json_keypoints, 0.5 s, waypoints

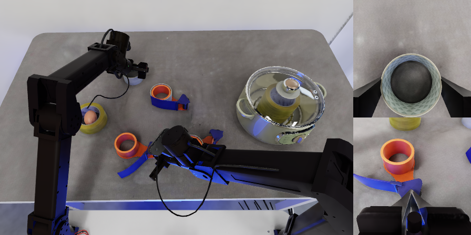R 240 66 66, 40 62 -68, 84 -55 0, 0. L 585 187 36, 51 -11 -85, -20 -98 1, 79. Camera -8 -4 687, 51 1 -86, 2 -100 0
{"right": {"points": [191.5, -8.2, 147.0, 231.3, 71.5, 66.0, 248.1, 60.6, 65.9]}, "left": {"points": [524.3, 199.5, 138.3, 575.6, 138.2, 36.0, 595.1, 235.0, 35.5]}}

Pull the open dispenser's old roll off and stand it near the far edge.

{"right": {"points": [190.1, -10.6, 142.1, 228.6, 66.7, 58.2, 245.3, 55.8, 58.2]}, "left": {"points": [524.4, 199.2, 137.7, 575.0, 132.6, 35.5, 596.5, 240.7, 35.1]}}
